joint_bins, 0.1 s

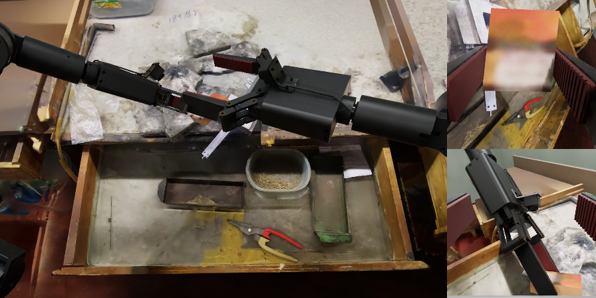R joints -63 65 88 -106 80 47 -22, 555 41 257, 37 91 -18, 91 -39 -13, 85. L joints 28 90 -96 -69 -52 89 -10, 584 49 116, 10 -78 -62, -55 -57 62, 57. Camera 232 -34 656, 45 7 -89, 6 -100 -4

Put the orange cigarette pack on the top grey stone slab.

128 128 128 128 128 128 128 255 122 123 145 133 139 129 144 154
